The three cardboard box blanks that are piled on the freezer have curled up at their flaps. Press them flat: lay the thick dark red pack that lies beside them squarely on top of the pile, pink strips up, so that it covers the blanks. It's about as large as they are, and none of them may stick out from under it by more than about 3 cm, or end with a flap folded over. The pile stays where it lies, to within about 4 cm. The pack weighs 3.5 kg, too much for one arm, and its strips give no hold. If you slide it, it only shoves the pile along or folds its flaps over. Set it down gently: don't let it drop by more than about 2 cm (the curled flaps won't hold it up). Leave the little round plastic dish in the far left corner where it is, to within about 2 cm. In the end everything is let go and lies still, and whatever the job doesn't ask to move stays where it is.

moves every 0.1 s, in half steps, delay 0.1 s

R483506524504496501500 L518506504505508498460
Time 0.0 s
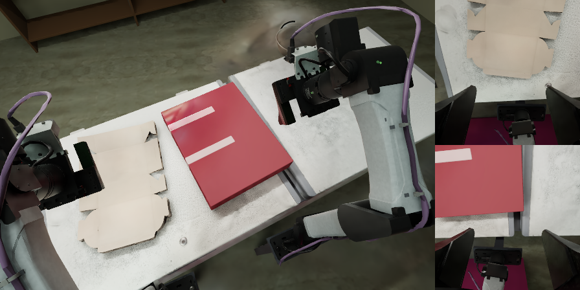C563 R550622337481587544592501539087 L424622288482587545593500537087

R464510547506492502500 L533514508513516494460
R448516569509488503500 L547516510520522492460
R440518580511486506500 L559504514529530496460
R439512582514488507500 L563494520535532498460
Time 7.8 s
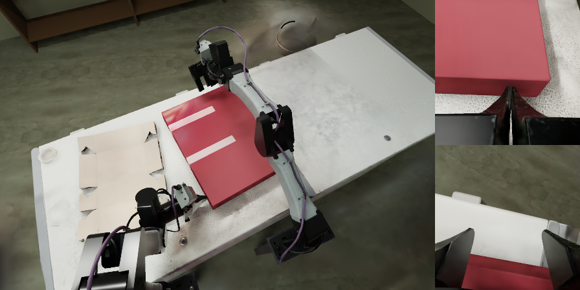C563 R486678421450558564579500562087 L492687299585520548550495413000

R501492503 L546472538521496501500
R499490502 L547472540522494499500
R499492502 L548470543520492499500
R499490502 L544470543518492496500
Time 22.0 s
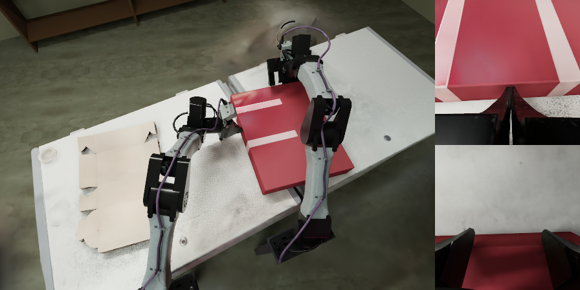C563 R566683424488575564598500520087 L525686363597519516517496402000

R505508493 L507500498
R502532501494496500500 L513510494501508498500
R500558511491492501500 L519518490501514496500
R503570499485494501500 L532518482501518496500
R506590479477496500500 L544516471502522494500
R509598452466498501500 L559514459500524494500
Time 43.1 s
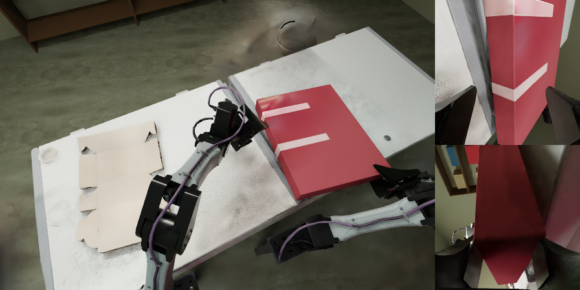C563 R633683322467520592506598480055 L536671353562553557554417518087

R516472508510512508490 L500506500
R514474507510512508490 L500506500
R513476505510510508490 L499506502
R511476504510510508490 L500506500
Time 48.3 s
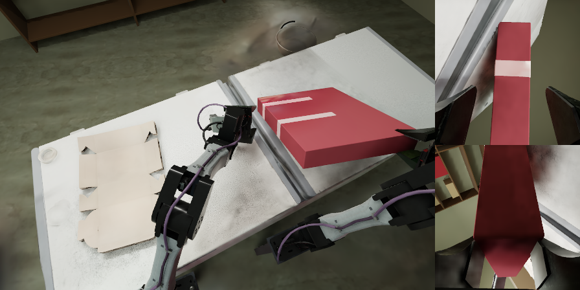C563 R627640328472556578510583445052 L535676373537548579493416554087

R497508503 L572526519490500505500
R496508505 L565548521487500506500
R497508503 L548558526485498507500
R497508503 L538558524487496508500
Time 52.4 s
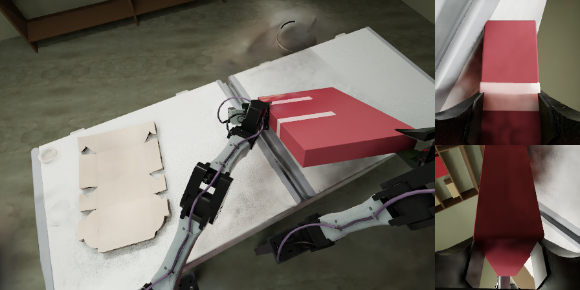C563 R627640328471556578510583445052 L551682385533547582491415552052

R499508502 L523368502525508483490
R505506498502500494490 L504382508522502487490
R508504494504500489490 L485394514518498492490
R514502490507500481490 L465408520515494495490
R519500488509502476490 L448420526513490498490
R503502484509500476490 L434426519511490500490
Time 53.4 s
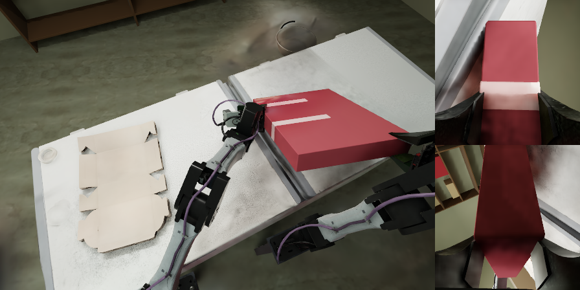C563 R621641325472555579510583445053 L545682382531547582491415552052

R456508497509488486490 L397442521513494498490
R442508507510482491490 L386446529513494498490
R431508516510478495490 L375450534513494500490
R424510524511476493490 L366450542513494500490
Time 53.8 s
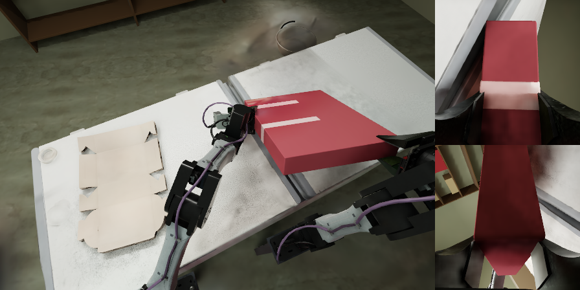C563 R612642324469554578510583446053 L535682381531547583491415552052

R420508529513478492490 L361452544513494500490
R434506530514482490490 L375452540513494500490
R440504532517484487490 L377452537513494500490
R446504534520486486490 L377452535513494500490
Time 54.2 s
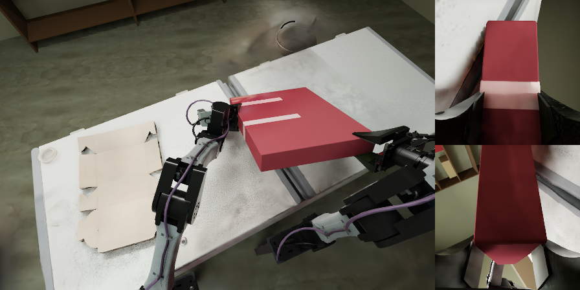C563 R596642327459552574511584447054 L520682385530546584491414551052

R449504535522486485490 L380454532513494500490
R446502534524486485490 L377444528515494499490
R446500532525484483490 L375432523520494499490
R453498530528486482490 L381424519522496499490
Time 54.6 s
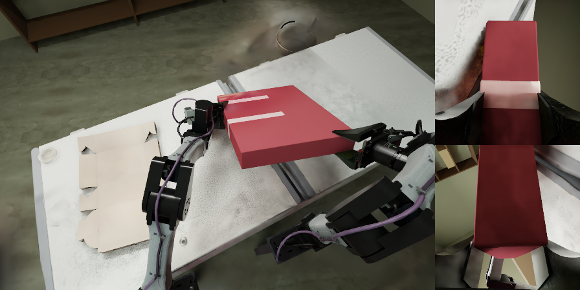C563 R583643329453551572511585448055 L507682387529545585491413549052

R460496524528486482490 L389418514522496497490
R473496522529488483490 L401414509524496498490
R486496522530488481490 L414410508526496499490
R496494524531490479490 L423406507527498497490
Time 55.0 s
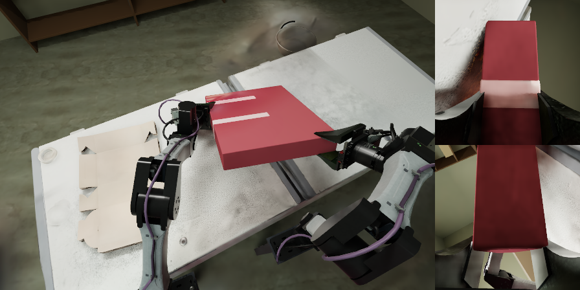C563 R570644328448549570511585448054 L495682386528544585491413548052

R507494528531492479490 L437406511527498497490
R511492529533492480490 L440402513527498497490
R515492531533492480490 L444400514527498497490
R515492531533492480490 L444398514529498497490
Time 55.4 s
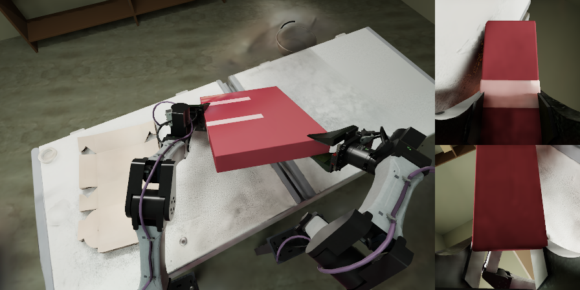C563 R566644327446549569512585449053 L491682385528544586491412547052

R513490530533492480490 L442396513529498497490
R513490530533492480490 L442394513529498497490
R513488530533492480490 L442392513531498496490
R516488533533492478490 L446390515531498496490
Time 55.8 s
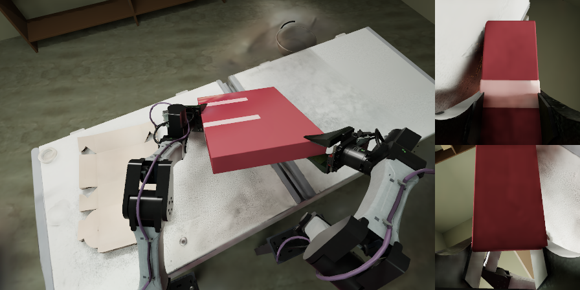C563 R564645326445548568512585449053 L489682384527543586491412547052

R520488533533492478490 L452392517531498496490
R526488535533494480490 L457392519531500496490
R530488536533494478490 L461392520529500497490
R530488536533494478490 L462392518529500497490
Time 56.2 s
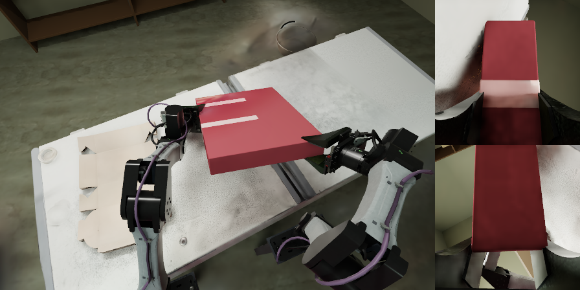C563 R562645325444548567512585449053 L487682384527543586491412547053

R530488536533494478490 L462392518529500497490
R530488536533496478490 L464394519529498497490
R532490537533496478490 L467396520529498497490
R534492535531496477490 L473396522530496498490
R534492535531498477490 L476398525530494498490
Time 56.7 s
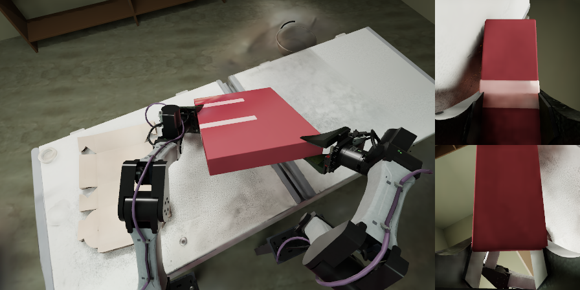C563 R561644325442547567512586450053 L485682383530544585491413548053

R534490535531498477490 L480402527530494498490
R531490532530498475490 L484408528530494498490
R531490532530498475490 L489414530531494496490
R530492530528498474490 L491418531532494494490
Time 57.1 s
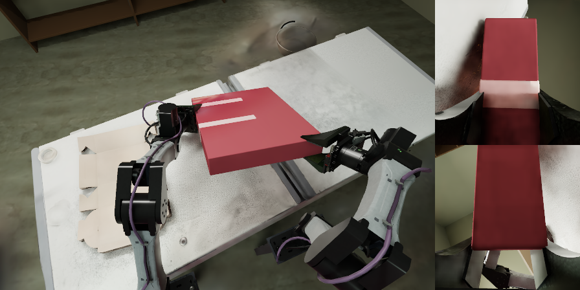C563 R561644326441545567510586451053 L483680382529545584493413549053

R530492530528498474490 L493418531532494494490
R527492526526500475490 L493420531532494494490
R525492524526500475490 L493420531532494494490
R524494523523500476490 L493420531531494496490
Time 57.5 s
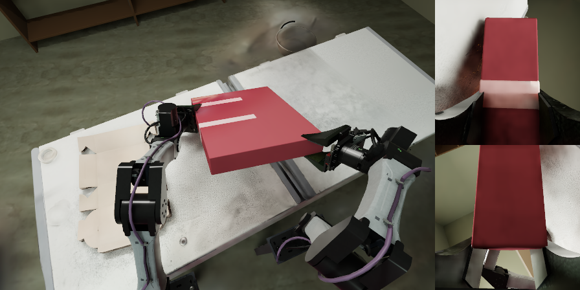C563 R562644327441544568511587452052 L483680382529545584492413549053

R522494521523500478490 L493420531533496497490
R520494520521500478490 L493420531533496497490
R521494518520500480490 L493420531533496497490
R521494518520500480490 L493418531533496497490
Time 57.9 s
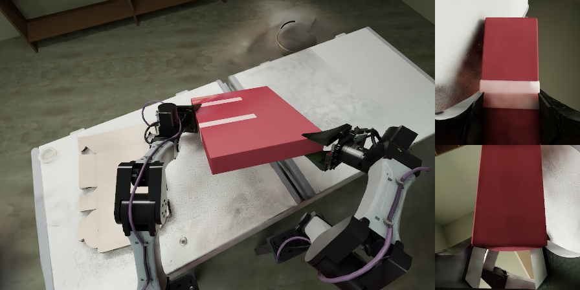C563 R562644327442544568512588454052 L483680382529545584492413549053

R512490513514500490490 L503412529535500498490
R504486508508502503490 L511404527537504496490
R493482502502504513490 L521398524541508498490
R486476497496504524490 L530392523543512498490
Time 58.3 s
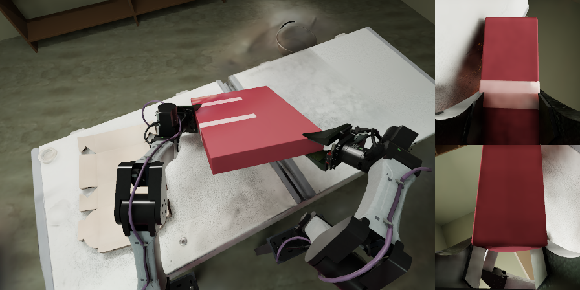C563 R562644328442544569513588455053 L483680382529546584492414550053

R477472498502504524490 L524366528549512498490
R469470497507502522490 L520342533556514499490
R469470497508500520490 L521346531556514499490
R477470498506500519490 L527352531554512498490
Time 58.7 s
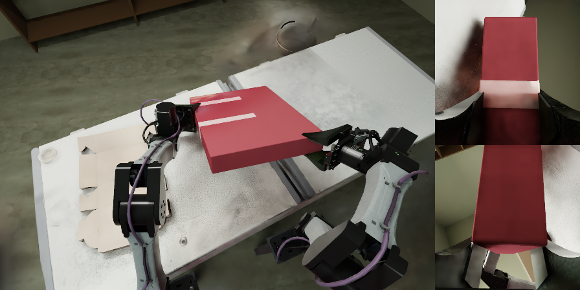C563 R562643328443542571510589455053 L482678382529545585493413548053

R482470502506498519490 L533356533553512495490
R483472500507498517490 L535360534553512495490
R483472500507496517490 L537360534551512495490
R484472498505496517490 L537362534551512495490
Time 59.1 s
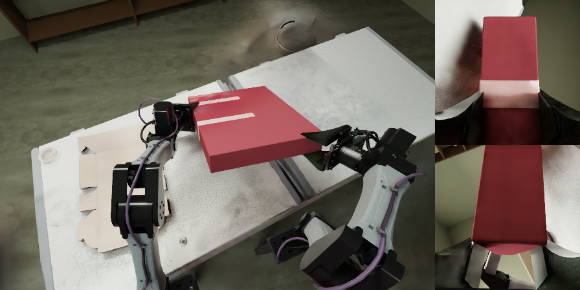C563 R561643328443541572508589456053 L481677382529545585494413548053

R484472498505496515490 L535364532551512495490
R468470499513494511490 L518346534557510495490
R467472497511494510490 L517354529557510495490
R456474499516494508490 L500340530561510496490
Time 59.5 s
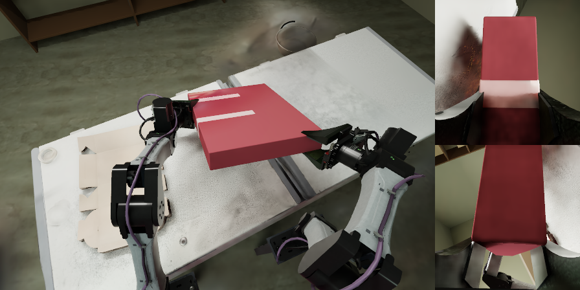C563 R561642329444539573507590457053 L481674383529544585495412547053

R468478501512494508490 L508352524559510496490
R457476506517494506490 L487348525560508498490
R469476508513494505490 L496354522558508497490
R464472511518496502490 L488348523560508498490
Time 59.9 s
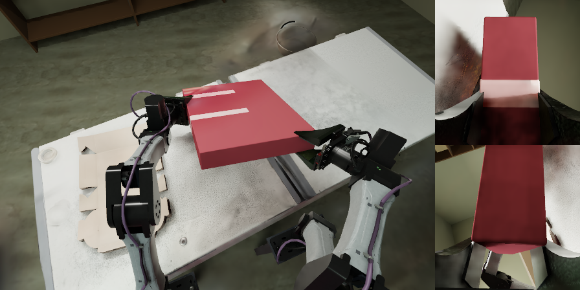C563 R554641328443535574506592461053 L475670385529540587496410543053

R477472511517498500490 L503352520558510497490
R489474513515500499490 L512356521556510499490
R495474515515500499490 L519360519556510499490
R487472519518502498490 L502362518556508499490
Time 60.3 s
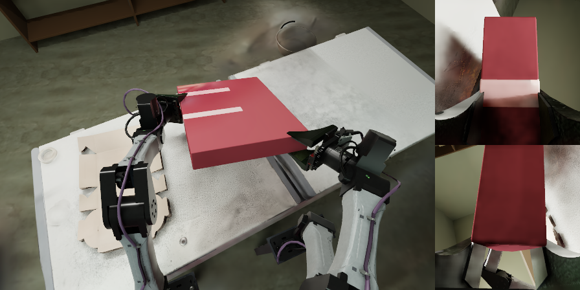C563 R550640327441532574505593463053 L471668386529538588496409541053

R477472517518502496490 L490366517553506500490
R472468518520504497490 L488370515553508500490
R478466520521504495490 L493368514553508500490
R492466523521506495490 L505370517553508500490
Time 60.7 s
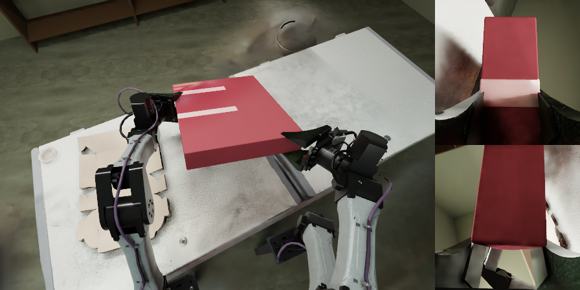C563 R546640327440531574505593465053 L467667386528537588496408540053

R499464527522508493490 L507372517551506501490
R503464529522510493490 L507376517551506501490
R501464528524510494490 L505378517551506501490
R499464527524510494490 L505380517551506501490
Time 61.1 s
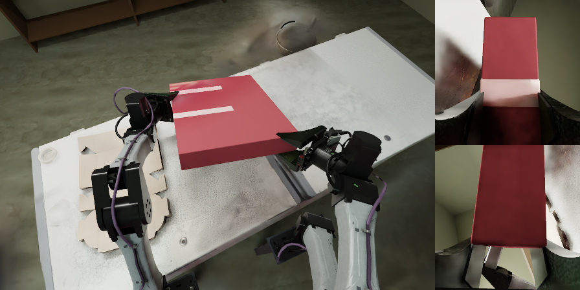C563 R542640326438530573504594465053 L463666386528536589496408539053

R499462527524510494490 L505380517550506503490
R501460528524510494490 L505382517550506503490
R506460530526512492490 L511382517548508502490
R510460531526512492490 L515382518548508502490
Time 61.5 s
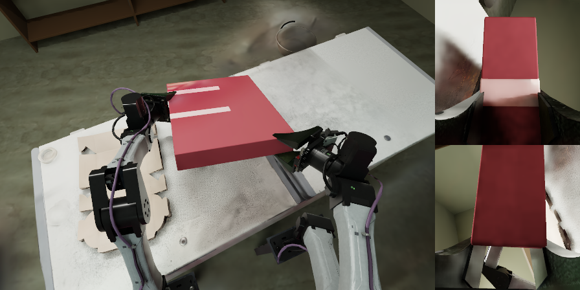C563 R540640326438530572504593465053 L461666386528536589496408538053

R514460533526512492490 L517382519549506500490
R514460533526512492490 L519384517549506500490
R514460533526512492490 L519384517549506500490
R514460533526512492490 L519384517549506500490
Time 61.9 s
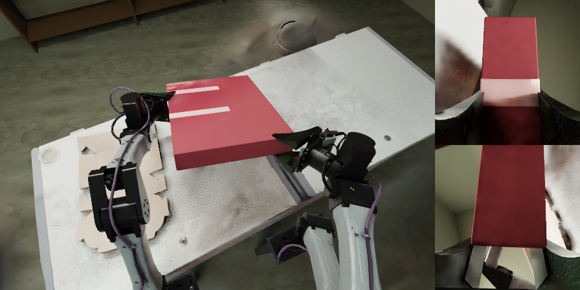C563 R539640326438530572503593464053 L460665386528536589497408538053

R516460531526512492490 L515384518549506500490
R516462531527512490490 L515386518549506500490
R515464529525510490490 L514388515549506500490
R514466526524510492490 L514392515548506502490
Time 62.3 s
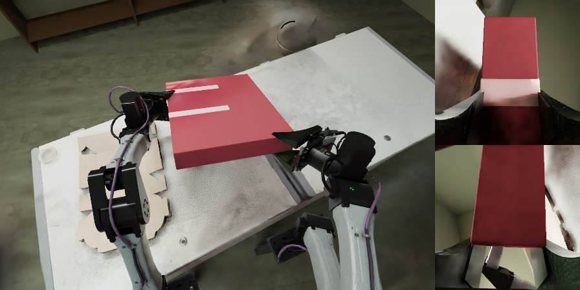C563 R539639326438529573503594465053 L460664386528535589497407538053

R513470524522508491490 L514394514546506502490
R512470521522506491490 L514396514548506502490
R510470519522506491490 L514396514547506504490
R509470516522504493490 L512396515547506504490
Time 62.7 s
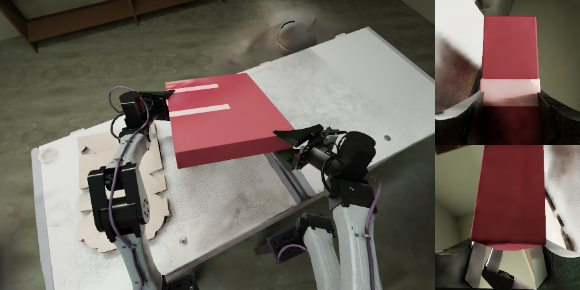C563 R540639328440529575503594466053 L460664386528535589496407538053

R505470515520502492490 L512396515547506504490
R504470512519500494490 L512396515547506504490
R504470512519500494490 L512396515547506504490
R503470510519498494490 L510396514547506506490
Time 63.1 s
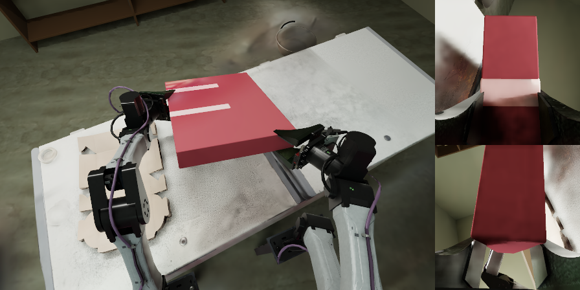C563 R541639328442529576503594466053 L460664386528535589495408538053

R503470510519498494490 L510396514549506507490
R490466511523500495490 L479396516551500505490
R475464510527502497490 L448396515553494506490
R467462509529502497490 L424396516555488507490
R474464508528502499490 L435396515554490509490
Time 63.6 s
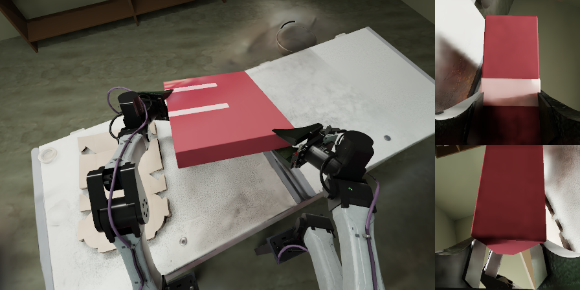C563 R539638329443529577505595468053 L458663386528534590493407537053

R489468507525502501490 L452402517554492511490
R498474506521502501490 L462410516549492511490
R500478506520502503490 L463414514548492513490
R500478506520502503490 L463414514547492512490
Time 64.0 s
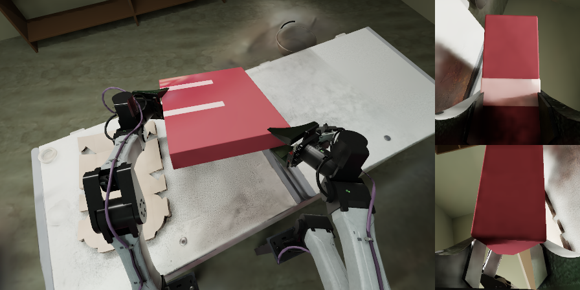C563 R536637329443527577506595471053 L456661386528531591492407535053

R500478506520502503490 L463414514547492512490
R502476507518502502490 L465416515547492512490
R501474509519502500490 L471416515547492512490
R473464503525500502490 L471432503545502510490
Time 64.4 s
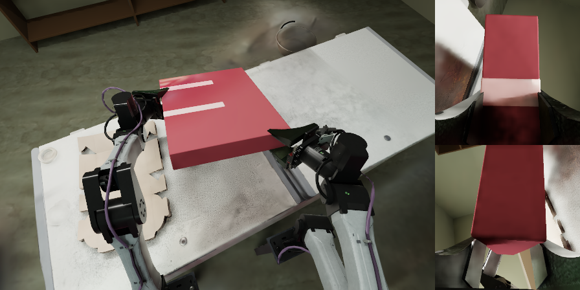C563 R536637328443527578505596471053 L456661386529531591492407534053

R444456495530498506490 L475448487542510507490
R431448490533498508490 L481460476541518504490
R429434490536500513490 L474462472540518506490
R433420491541504517490 L467460473540516506490
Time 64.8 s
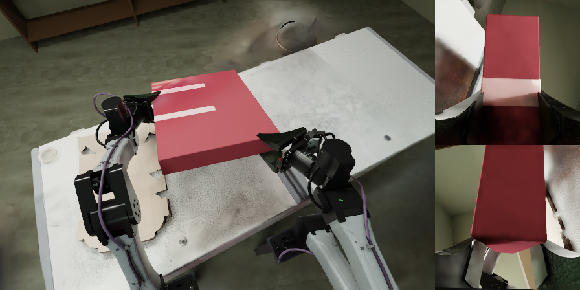C563 R528639325441526576506596472053 L447663383528530591489407534053

R444406497546510521490 L474456478540516508490
R444400495544512526490 L473458475540516508490
R446398496540514531490 L470468470535518508490
R451396500537516534490 L473480469529516508490
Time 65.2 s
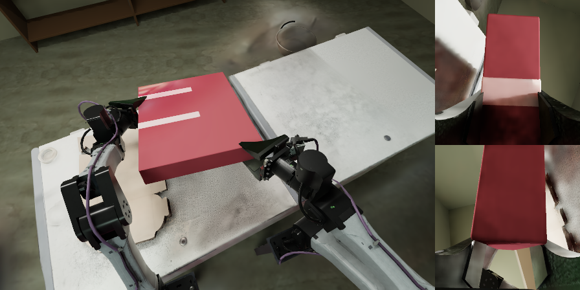C563 R516640319438524575508597475053 L435663379528526592487406531053

R449400499532516535490 L468490463523516506490
R448402503529518538490 L464502458519516507490
R450404503525520538490 L467510456515516505490
R449408501522520540490 L466518452511518504490
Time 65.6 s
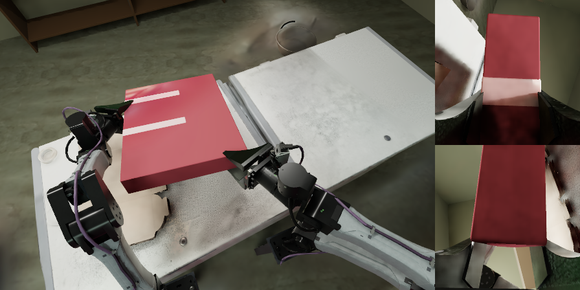C563 R505641313436522574508597478053 L425662373529523593486405528054

R448410498519520541490 L468524448508518501490
R451414500516520540490 L473530450504520499490
R450416497514520539490 L473538444501520496490
R446420496512520538490 L474546442498522493490
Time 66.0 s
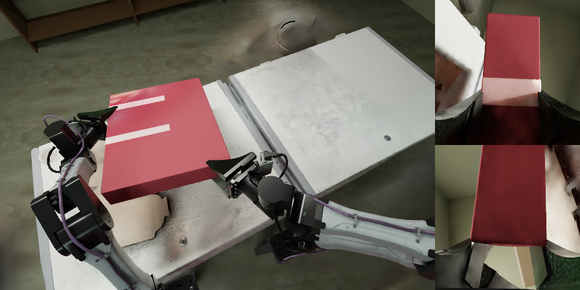C563 R494642307434520573507598479053 L413662366528521594486404526054

R448420496510522538490 L480550444495522490490
R444420495509522535490 L479554439492524487490
R443420494508522532490 L480556436492526482490
R444418497508522532490 L485556440491528478490
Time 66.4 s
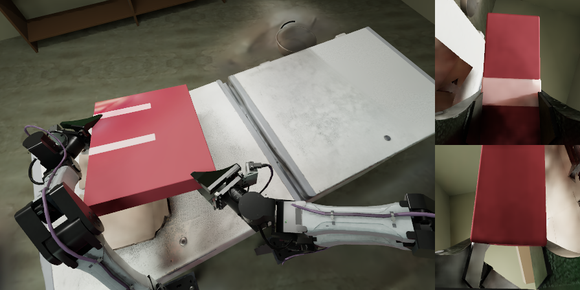C563 R484645300433519571506598480052 L402662358527521594487404525054

R440418496508522531490 L485554440490530473490
R438422495506524530490 L490556439490532469490
R440426496507524528490 L496566439489534464490
R439438491505522523490 L494574440487532464490
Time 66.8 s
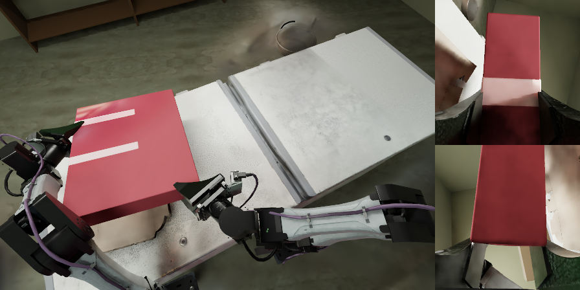C563 R473644293431516571504598481053 L390659350525519595489403523054

R441446492505520521490 L497584444488530462490
R445452493504520518490 L502590452486530461490
R461450501504518518490 L519594464487530459490
R465448502505518517490 L525590471489530460490
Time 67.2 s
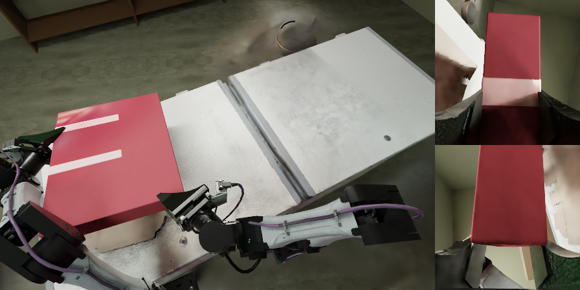C563 R464645287430516570503598481052 L379656343524518595491403521054

R470450502505516515490 L530584477488530462490
R468450501505516515490 L527582478490530462490
R468452501505514515490 L526580475490528462490
R470454500504512512490 L528582476490526462490
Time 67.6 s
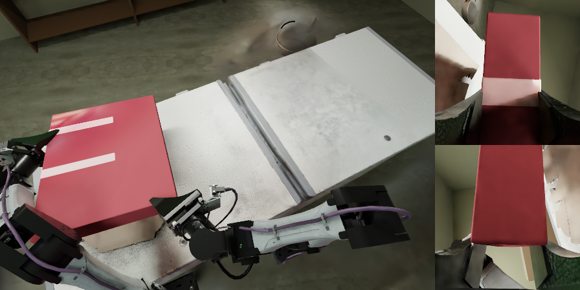C563 R460646285431515571503598481053 L376656341524518595491402520054

R474454501504512512490 L530586477490526462490
R475454504504512512490 L532588482490526462490
R475456504505512510490 L533590484490528462490
R473458503505512510490 L533592486490528462490
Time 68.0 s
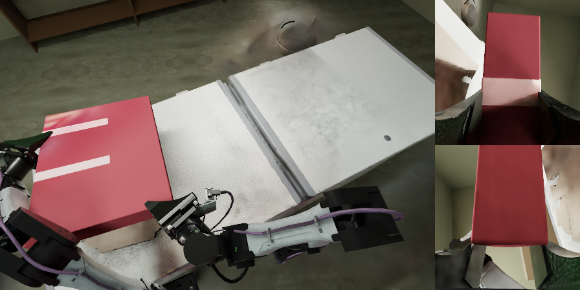C563 R458646283430515570503598482053 L373654339523517596492402519054

R475458504505510510490 L534590487490526462490
R482458504505510510490 L537590486490526462490
R485456507505510510490 L541588487489526464490
R487456508505510510490 L542588489489526464490
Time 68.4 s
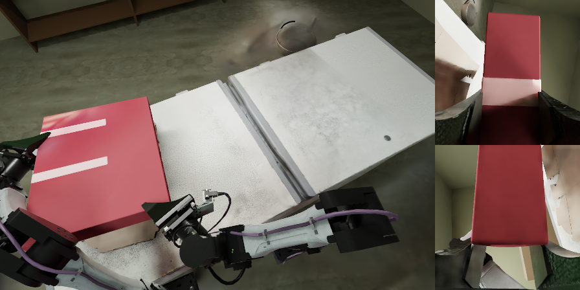C563 R456646282431515570503598482053 L371655338524517596492402519054

R487456508505510510490 L544590490490526462490
R487456508505510510490 L544590490490526462490
R488458511504510512490 L544590490490526462490
R488456511504510512490 L543588492489526464490
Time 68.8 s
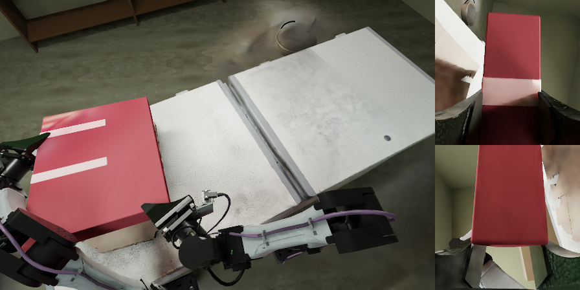C563 R456646282431515571503598482053 L371655338524516596492402519054

R490454511504510512490 L544580490489524464490
R494450511504510514490 L546566489491524467490
R498448512503510516490 L547544487493522472490
R498448512502510518490 L543522486498522476490
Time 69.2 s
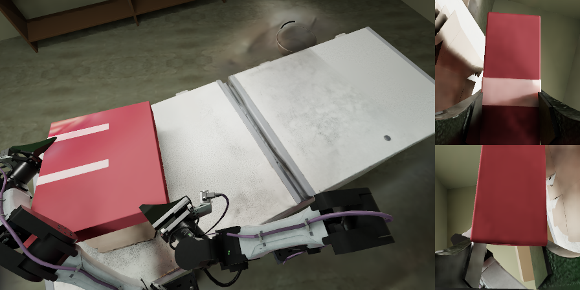C563 R455648281431517571507598483053 L372664339527519594486404523054

R499448515501508522490 L540502484500520481490
R498446516498510523490 L534492482504518482490
R498446516498510523490 L533488484504518482490
R499446515498510523490 L531486484506518483490
